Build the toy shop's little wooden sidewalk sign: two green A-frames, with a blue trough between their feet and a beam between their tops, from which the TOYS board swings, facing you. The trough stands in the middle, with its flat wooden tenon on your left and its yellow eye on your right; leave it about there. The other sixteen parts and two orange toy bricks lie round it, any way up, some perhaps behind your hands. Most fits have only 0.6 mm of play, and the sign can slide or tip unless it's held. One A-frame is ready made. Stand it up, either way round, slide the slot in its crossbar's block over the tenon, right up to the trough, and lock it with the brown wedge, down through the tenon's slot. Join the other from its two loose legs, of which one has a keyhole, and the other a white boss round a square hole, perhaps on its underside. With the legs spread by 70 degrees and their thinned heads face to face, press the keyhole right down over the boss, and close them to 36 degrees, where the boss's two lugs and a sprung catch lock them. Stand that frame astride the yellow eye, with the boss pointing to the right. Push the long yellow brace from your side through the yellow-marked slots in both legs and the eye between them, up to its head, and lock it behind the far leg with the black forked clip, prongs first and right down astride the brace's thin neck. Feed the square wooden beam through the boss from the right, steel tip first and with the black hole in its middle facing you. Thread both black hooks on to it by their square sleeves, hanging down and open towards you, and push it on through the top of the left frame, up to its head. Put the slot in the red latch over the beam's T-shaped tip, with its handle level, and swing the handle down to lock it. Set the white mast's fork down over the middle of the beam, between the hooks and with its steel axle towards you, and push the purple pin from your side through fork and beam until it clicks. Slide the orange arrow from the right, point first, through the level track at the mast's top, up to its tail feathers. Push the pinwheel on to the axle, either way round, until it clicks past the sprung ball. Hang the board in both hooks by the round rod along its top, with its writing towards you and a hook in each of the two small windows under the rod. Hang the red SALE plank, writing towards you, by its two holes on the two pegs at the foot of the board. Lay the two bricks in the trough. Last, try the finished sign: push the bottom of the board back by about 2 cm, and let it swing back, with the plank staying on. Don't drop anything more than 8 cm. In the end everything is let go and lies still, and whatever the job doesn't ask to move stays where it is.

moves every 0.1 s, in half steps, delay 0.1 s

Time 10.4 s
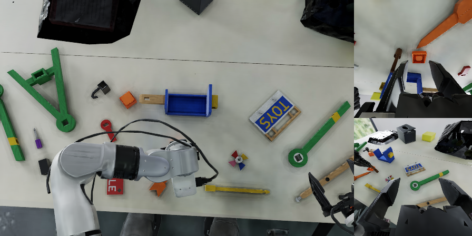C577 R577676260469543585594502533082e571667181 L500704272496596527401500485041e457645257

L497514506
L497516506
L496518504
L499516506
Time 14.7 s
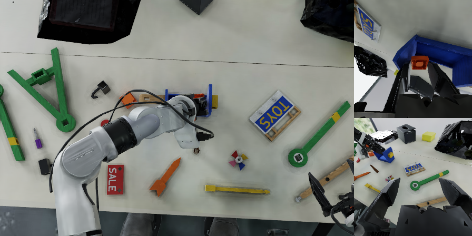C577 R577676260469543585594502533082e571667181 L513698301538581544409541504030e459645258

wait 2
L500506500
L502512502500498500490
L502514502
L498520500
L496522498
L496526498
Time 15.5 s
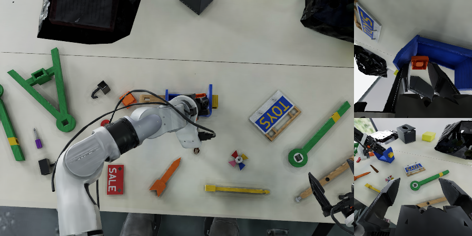C577 R577676260469543585594502533082e571667181 L514699302539581544409542503030e460646258

L496518500
L494520501
L496520498
L496524498
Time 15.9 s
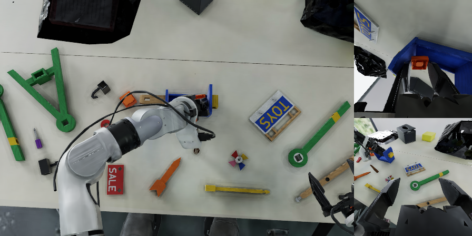C577 R577676260469543585594502533082e571667181 L514701302539581544409542503030e460647258

L494520499
L496514498
L494510499
L494508501
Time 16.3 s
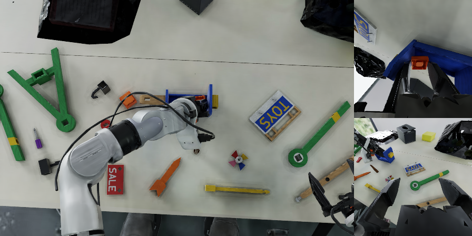C577 R577676260469543585594502533082e571667181 L514703302539581544409542503030e460648258

L496508498
L494508499
L496508498
L498504498
hold
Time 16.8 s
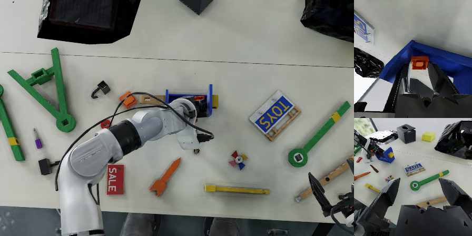C577 R577676260469543585594502533082e571667181 L514704302538581544409541503030e460648258

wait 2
L500500500500498500514
L500500500500498500507
L500500500500498500505
hold
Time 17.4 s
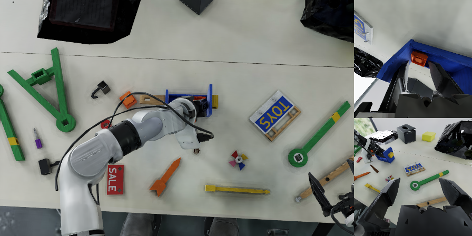C577 R577676260469543585594502533082e571667181 L513704302538581545409541502038e460648258

hold
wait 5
L492482495
L483464487
L478450482
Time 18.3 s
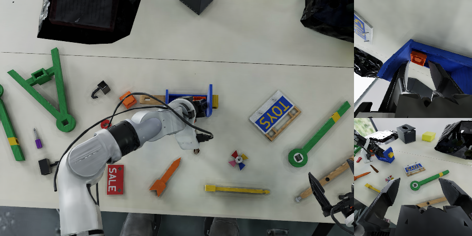C577 R577676260469543585594502533082e571667181 L512703301537581545409540502038e459648257

L482444481
L484444479
L484444479
L481446488497486492511
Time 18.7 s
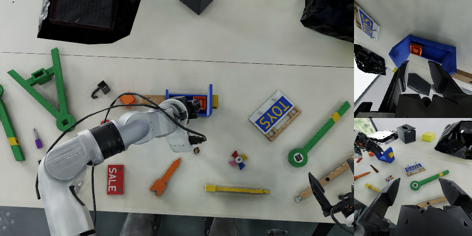C577 R577676260469543585594502533082e571667181 L508694299537581545408540502038e452643256

L476450498493472487511
L468458507488456481508
L461466509484446479500
L457478508478440478500
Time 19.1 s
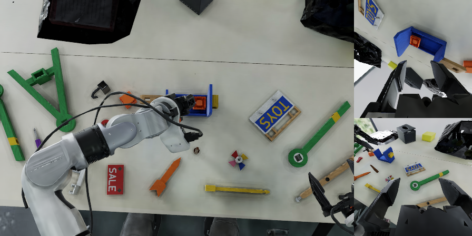C577 R577676260469543585594502533082e571667181 L502686298534581548413546484047e447640254

L452488504476438478500
L452498502474440480500
L450504500472440482500
L450508502470440483500
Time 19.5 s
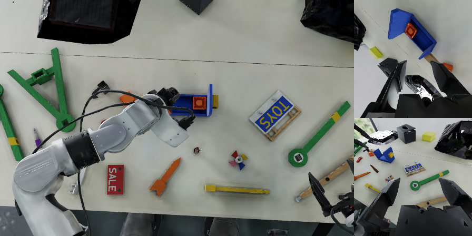C577 R577676260469543585594502533082e571667181 L494685299526584547431550448047e443640252

L448512503470438483500
L448514505471438485500
L447512509473438484500
L447510513473436484500e500516500
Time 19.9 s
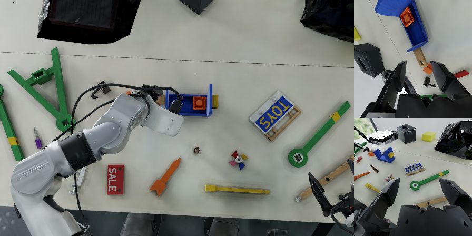C577 R577676260469543585594502533082e571667181 L485688299519590539458543420047e442642251

L451508512472438482500e502516502
L455504516474436482500
L457502518476438482500
L461510515476438480500
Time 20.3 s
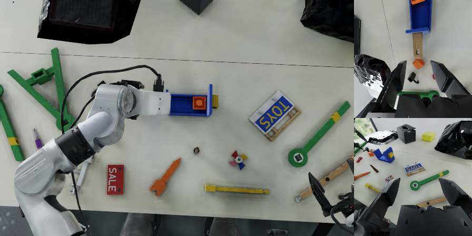C577 R577676260469543585594502533082e571667181 L477690300515594530495531405047e442644251

L459512516476438480500
L461518515476436480500
L461522513476436480500
L463526509478440482500
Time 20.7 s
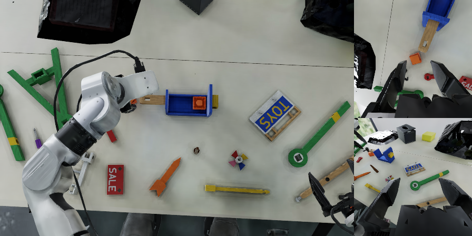C577 R577676260469543585594502533082e571667181 L471693303516596521533515407047e445646253

L464526505481446486500
L474520502485462491500
L482514502492474495500
L488506501496488498500
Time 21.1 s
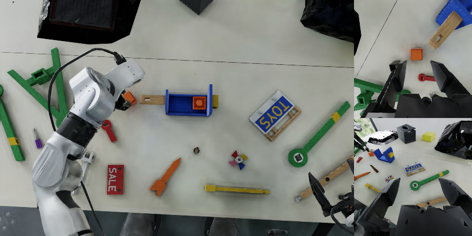C577 R577676260469543585594502533082e571667181 L466697303519597516559502419047e447648254

L494502501
L496502500
hold
hold
